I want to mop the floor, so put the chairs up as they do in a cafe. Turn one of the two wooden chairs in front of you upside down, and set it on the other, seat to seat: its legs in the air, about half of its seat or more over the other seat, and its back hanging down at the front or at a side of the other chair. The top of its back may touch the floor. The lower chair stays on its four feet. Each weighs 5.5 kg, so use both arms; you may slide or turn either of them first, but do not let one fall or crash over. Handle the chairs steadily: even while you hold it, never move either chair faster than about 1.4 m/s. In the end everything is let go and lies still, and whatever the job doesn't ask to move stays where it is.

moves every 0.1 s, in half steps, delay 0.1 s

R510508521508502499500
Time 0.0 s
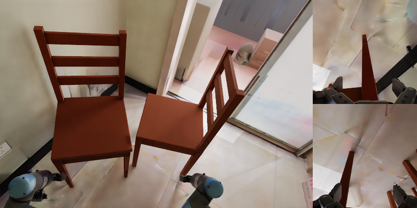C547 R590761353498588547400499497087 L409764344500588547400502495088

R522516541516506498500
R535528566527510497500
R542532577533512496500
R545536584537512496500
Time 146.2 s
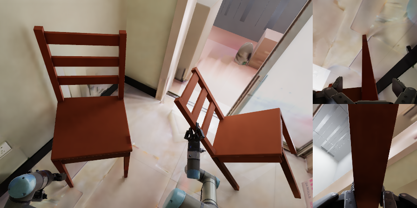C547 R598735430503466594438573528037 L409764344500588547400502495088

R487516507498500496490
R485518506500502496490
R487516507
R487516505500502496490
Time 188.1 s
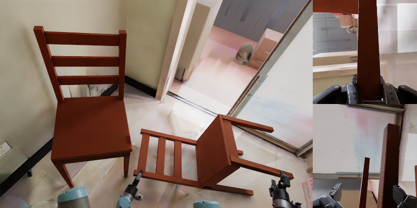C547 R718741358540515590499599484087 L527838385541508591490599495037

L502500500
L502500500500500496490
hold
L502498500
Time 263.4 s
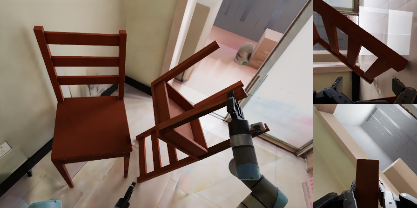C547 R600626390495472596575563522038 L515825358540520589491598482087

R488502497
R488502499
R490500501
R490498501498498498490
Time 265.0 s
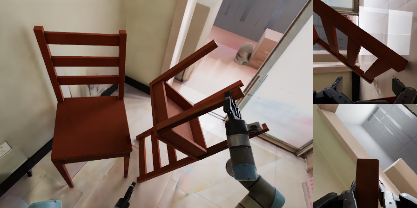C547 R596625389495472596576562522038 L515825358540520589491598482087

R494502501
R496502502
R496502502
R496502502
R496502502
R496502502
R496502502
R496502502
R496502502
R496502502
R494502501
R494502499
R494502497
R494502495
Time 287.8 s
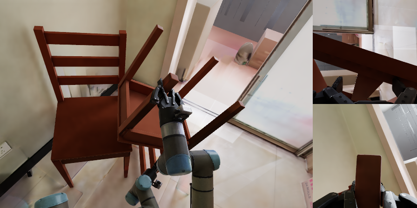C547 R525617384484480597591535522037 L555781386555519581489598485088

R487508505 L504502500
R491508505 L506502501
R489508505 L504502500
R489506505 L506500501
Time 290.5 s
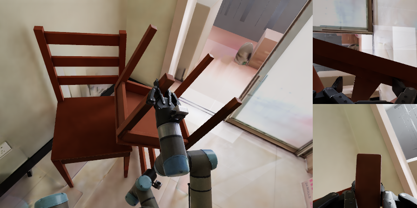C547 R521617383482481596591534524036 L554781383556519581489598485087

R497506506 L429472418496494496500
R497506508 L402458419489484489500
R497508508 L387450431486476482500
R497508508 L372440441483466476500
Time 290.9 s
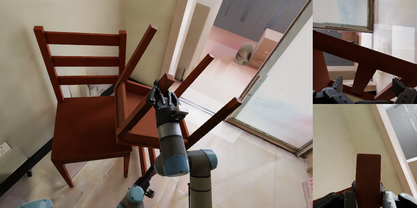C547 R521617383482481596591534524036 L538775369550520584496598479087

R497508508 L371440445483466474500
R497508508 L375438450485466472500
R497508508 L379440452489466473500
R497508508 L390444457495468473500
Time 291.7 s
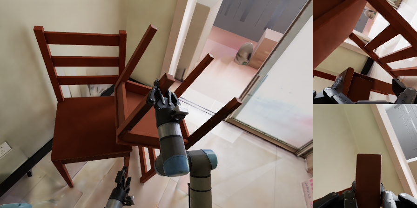C547 R521617383482481596591534524036 L500755353521518596535590475087

R497508508 L440450479510480481500
R497508508 L449450484514484481500
R497508508 L453450487514486483500
R497508508 L461448492518488484500
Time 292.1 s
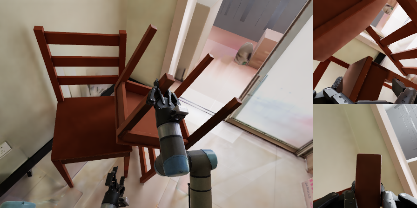C547 R521617383482481596591534524036 L490746350512509599548587486087

R497508508 L462448494518490486500
R497508508 L468446496520492484500
R497508508 L470458497513490487500
R497508508 L482466500513494489500
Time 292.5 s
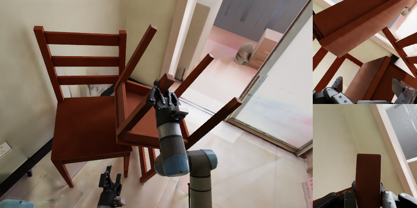C547 R521617383482481596591534524036 L484737349505499600556583498087

R497508508 L494480503511502495500
R497508508 L496470504515502494500
R497508508 L489456505519502490500
R497508508 L489442505524500487500
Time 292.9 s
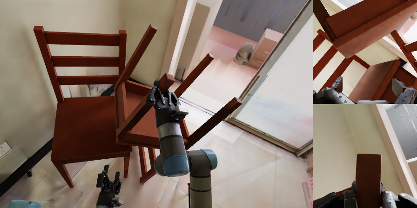C547 R521617383482481596591534524036 L483732349505490599560580505087

R497508508 L487440507522500484500
R497508508 L493440507522502484500
R497508508 L497438510524504485500
R497508508 L505436513524506485500
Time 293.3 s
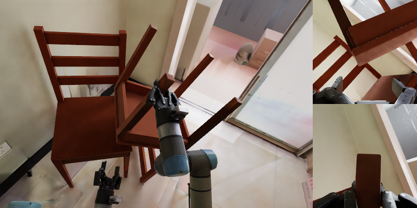C547 R521617383482481596591534524036 L482721350504476597567573515087

R497508508 L508432517524508485500
R497508508 L516428520522510482500
R497510508 L520424522522512480500
R497510508 L533416532521516476500
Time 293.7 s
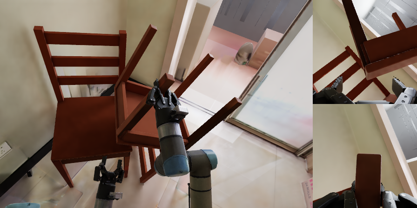C547 R521617383482480596591534524036 L484708353506462592576562521087

R497508508 L540408537521518474500
R497508508 L555404544517516472500
R497508508 L561404545513514471500
R497508508 L558420541509510475500
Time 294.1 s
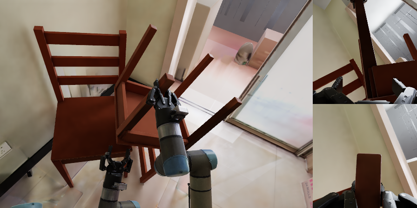C547 R521617383482480596591534524036 L493692361508450586587546519087

R497508508 L549434532506508479500
R497506508 L526464515504504486500
R497506508 L511484507501502494500
R497506508
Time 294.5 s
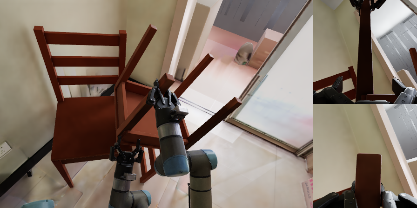C547 R521617383482481596591534524036 L500684365506447585592537516087

R497508508
R497508508
R497508508
R497508508
R497508508
R497508508 L500488516500500500491
R497508508 L500478532500500500491
R497508508 L501468546500500500477
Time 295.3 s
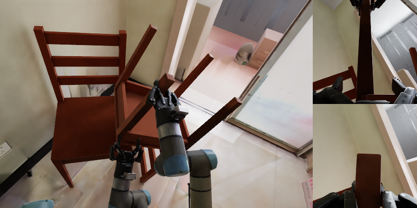C547 R521617383482481596591534524036 L499682367506448585591537516079

R497508508 L503470549500500500486
R497508508 L503474541500500500475
R497508508 L502478534500500500488
R497508508 L502486520500500500483
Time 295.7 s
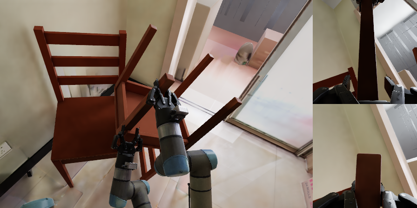C547 R521617383482481596591534524036 L499677375506448585591537516053

R497508508 L500492514500500500493
R497508508 L504498504500500500490
R497508508
R497510508
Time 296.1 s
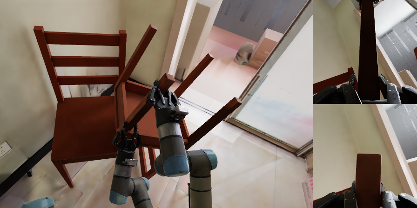C547 R521617383482481596591534524036 L499676376506448585591537516043

R497510508
R497510508
R497508508
R497508508
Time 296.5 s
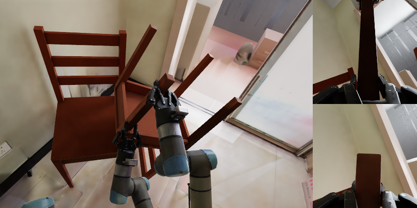C547 R521618383482480596591534524036 L500676376506448585591537516043

R497508508
R497508508
R497506508
R497506508
R497506508 L498500500
R497508508 L498500498500500500495
R497508508 L500500498500500500495
R497508508 L500502498500500500492
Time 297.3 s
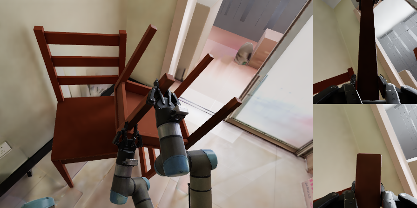C547 R521618383482481596591534524036 L500676376506448585591537516038

R497508508
R497508508 L498502500500500500495
R497508508
R497508508 L498500500500500500493
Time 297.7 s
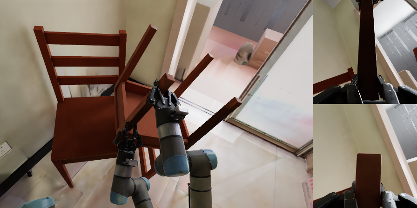C547 R521618383482481596591534524036 L500676376506448585591537516037

R497508508 L498500500500500500493
R497508508 L498500500500500500493
R499508508
R499508508
R499508508
R499508508
R499508508
R499508508
R499508508
R499508508498500498514
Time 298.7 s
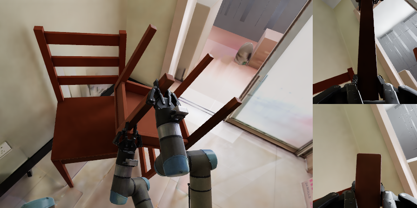C547 R521618383482480596591534524036 L500676376506448585591537516037

R499508506
R500508504498500498509
R500508502
R500504500500500500504
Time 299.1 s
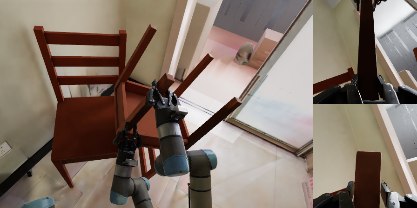C547 R521618384482481596591533524044 L500676376506448585591537516037

R500502500500500500506
R500500500500500500512
hold
R500500498500500500515
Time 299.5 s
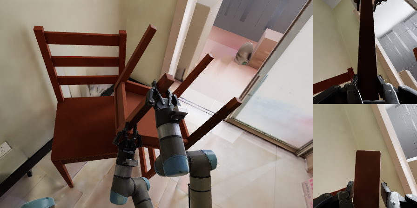C547 R521619384482481597591533524058 L500676376506448585591537516037

R500500498500500500508
R500502496500500500513
R501504494500500500506
R506498483500500500510
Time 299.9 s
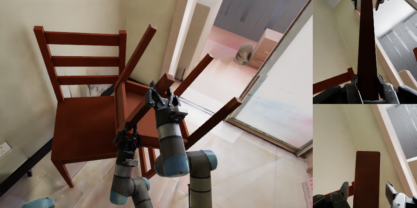C547 R521619383482481597591533524071 L500676376506448585591537516037

R511492473500498500506
R518482464500498500509
R523476458
R521476460500500500507
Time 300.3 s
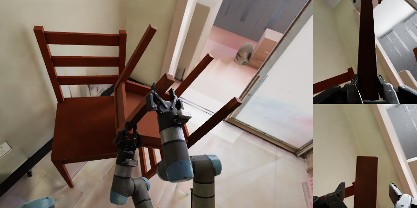C547 R524616377481481596591533525081 L500676376506448585591537516037

R518482466
R513488475
R513490477
R510490481
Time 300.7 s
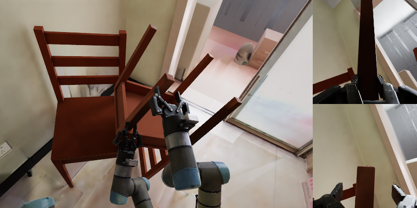C547 R527613372481481596591533525084 L500676376506448585591537516037

R508490481
R508492483
R508494483
R508494483
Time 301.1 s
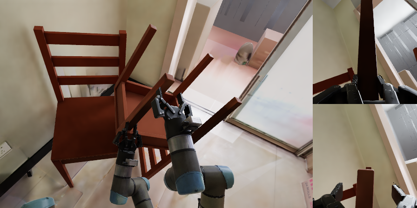C547 R528612368481481596591533525084 L500676376506448585591537516037

R506496487
R506498487
R505498489
R512486487500498500500
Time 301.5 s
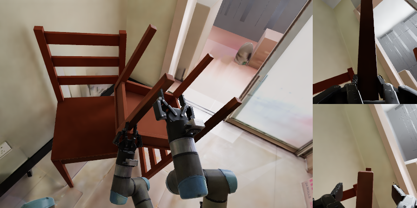C547 R529611366481481596591533525084 L500676376506448585591537516037

R516474486
R513476487
R505490492
R502502498
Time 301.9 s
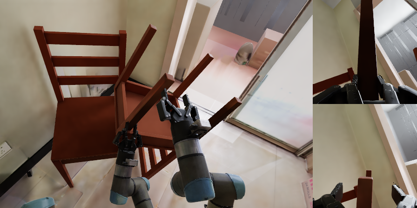C547 R531608364480481596591533526084 L500676376506448585591537516037

hold
R500500500
R500500500
hold
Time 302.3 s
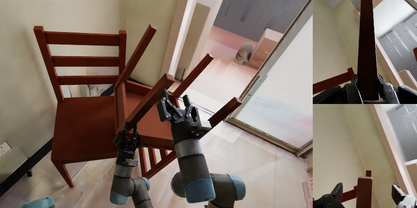C547 R531607364480481596591533525084 L500676376506448585591537516037

hold
hold
hold
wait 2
L496502500500500500463
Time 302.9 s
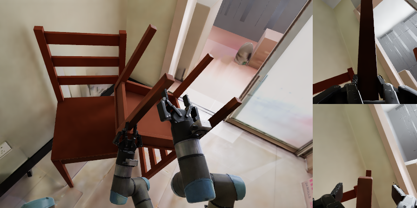C547 R531608364480481596591533526084 L500676376506448585591537516037

L494502497
L490502497500500498490
L488502497
L484504496
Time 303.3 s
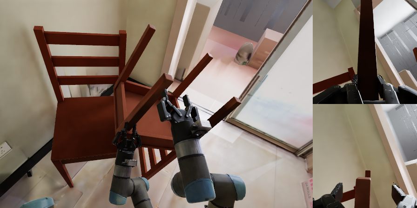C547 R531608364480481596591533525084 L498676376505448585592537517037

L482504496502500496490
L482504498
L484504498
L482504498500500498490
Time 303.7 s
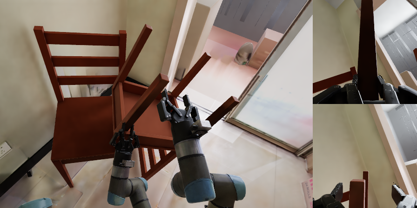C547 R531608364480481596591533525084 L496677375505447584592535517037

L482504498
L482504498
L480504498500500496490
L480506496
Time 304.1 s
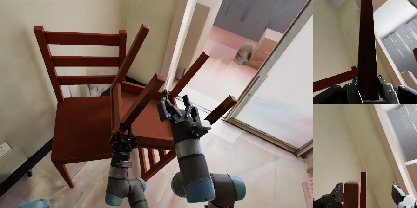C547 R531608364480481596591533525084 L493678375504447584593534517037

L480506496
L480506496500500498490
L482504498
L482504498500500496490
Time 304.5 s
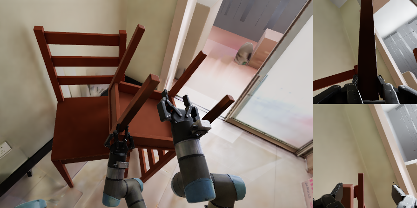C547 R531608364480481596591533525084 L490678374503446584593532517037

L482504498
L480506498
L480508498500500498490
L480508498
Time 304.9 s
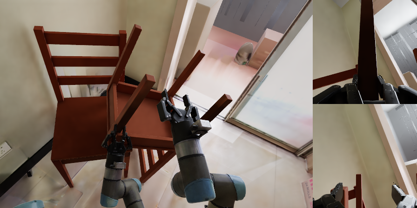C547 R531608364480481596591533525084 L487679373502446584594530517037

L480508498500500496490
L482508498
L482506498
L482506498500500498490
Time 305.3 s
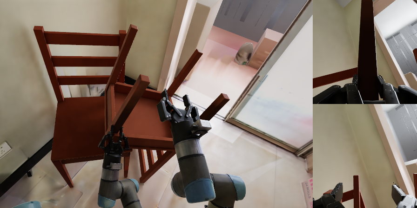C547 R531608364480481596591533525084 L483680373501446584594528517037

L482506498
L480506496500498496490
L480508496
L480508496500498496490
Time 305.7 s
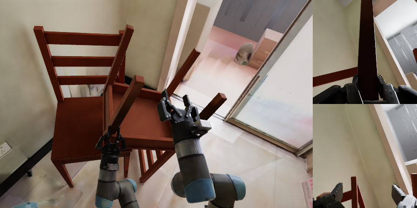C547 R531608364480481596591533525084 L480681372499445584595526518037

L482508498
L482506498500502498490
L482506498500502498490
L482506498
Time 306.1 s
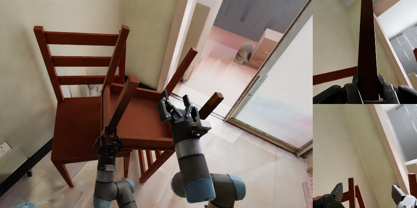C547 R531608364480481596591533525084 L477682371499445584595525517037

L482508496500500496490
L480508496
L480508496
L482508496500500498490
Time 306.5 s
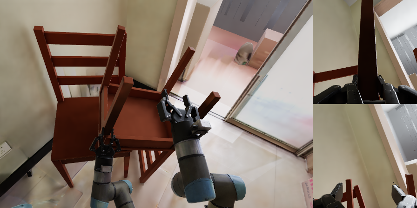C547 R531608364480481596591533525084 L473683371498445584596523517037

L482508496
L488504499
L490504499500500498490
L490504499
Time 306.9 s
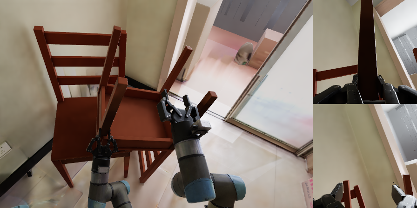C547 R531608364480481596591533525084 L471684370498445583596522517037

L488506499
L488508499
L490506499500500498490
L490506499
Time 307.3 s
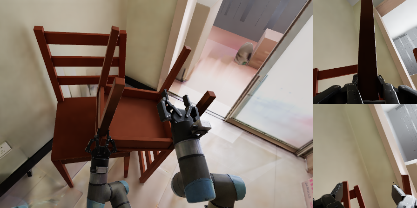C547 R531608364480481596591533525084 L469685370497445583596521517037

L494504499
L494506499
L492506499
L492504499500500498490
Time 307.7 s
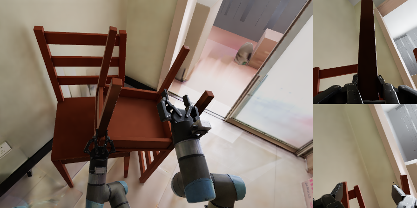C547 R531608364480481596591533525084 L467686370496445583596520518037

L496504500
L496504500
L496504500
L496504500
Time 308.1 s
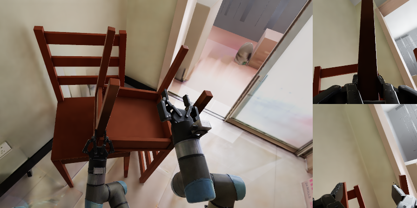C547 R531608364480481596591533525084 L466686369495445583597519518037

L496502500
L496502500
L496502500
L496502500
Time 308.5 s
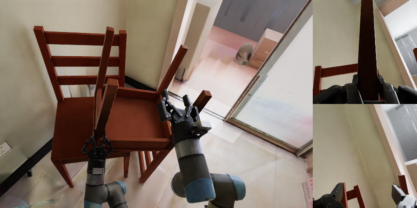C547 R531608364480481596591533525084 L465686369495445583597518518037

L496502500500500498490
hold
L498504500
L498506500
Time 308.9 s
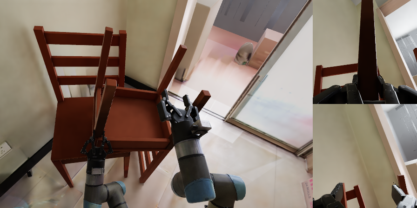C547 R531608364480481596591533525084 L464687369495445583597518518037

L498506500
L500506500
L504504500
L504502500
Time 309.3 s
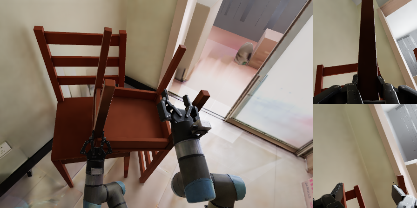C547 R531608364480481596591533525084 L464687369494444583597517518037

L504502502
L504500502
L504500502
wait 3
L500502500
L498504500
L492506499
L488506499500500498490
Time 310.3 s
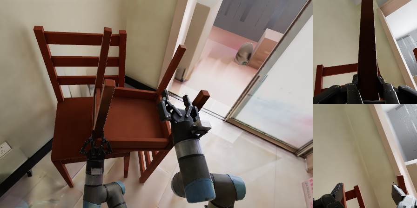C547 R531608364480481596591533525084 L463687369495445583597517518037

L484508498
L482510496502500496490
L478512496
L480510496
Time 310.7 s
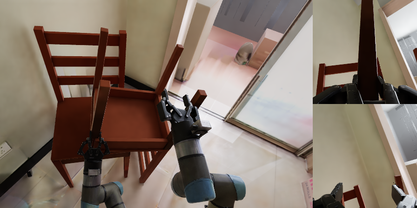C547 R531608364480481596591533525084 L460689368493444582597515518037

L482510496500500498490
L484510496
L482510496500500496490
L482510496
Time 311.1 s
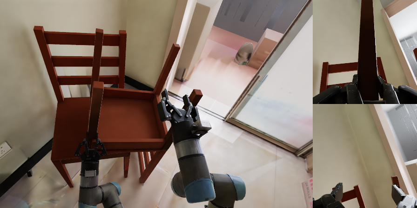C547 R531608364480481596591533525084 L456690367492444582597513518037

L482510496500500496490
L480512496
L480512496
L480512498500502498490
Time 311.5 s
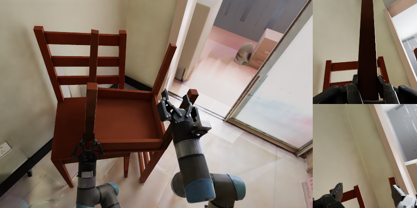C547 R531608364480481596591533525084 L452692367491444582598511519037

L482510498500502498490
L482510498500500496490
L482512496
L482512496500500496490
